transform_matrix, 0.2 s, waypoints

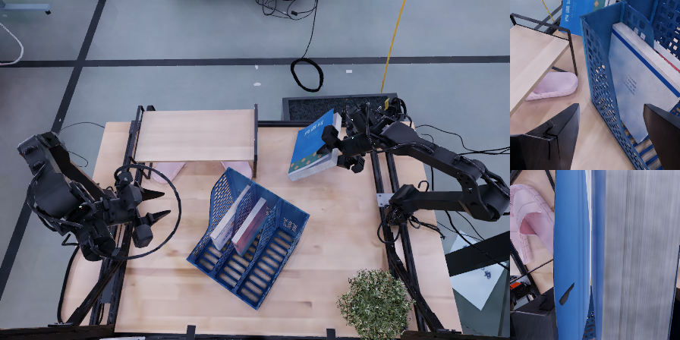R 147 -215 160, 8 66 -75, -35 -68 -64, 44. L -67 217 323, 38 -72 -59, -89 -46 -2, 43. Camera -310 -36 1041, 42 4 -91, 2 -100 -3
right matrix: 0.933 -0.352 0.082 0.147 -0.315 -0.684 0.658 -0.215 -0.175 -0.639 -0.749 0.160; gripper: 0.044
left matrix: 0.253 -0.890 0.380 -0.067 -0.529 -0.456 -0.716 0.217 0.810 -0.020 -0.586 0.323; gripper: 0.043

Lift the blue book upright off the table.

right matrix: 0.906 -0.408 0.112 0.135 -0.406 -0.764 0.501 -0.201 -0.119 -0.499 -0.858 0.165; gripper: 0.000
left matrix: 0.251 -0.886 0.390 -0.066 -0.529 -0.463 -0.712 0.217 0.811 -0.028 -0.585 0.322; gripper: 0.044
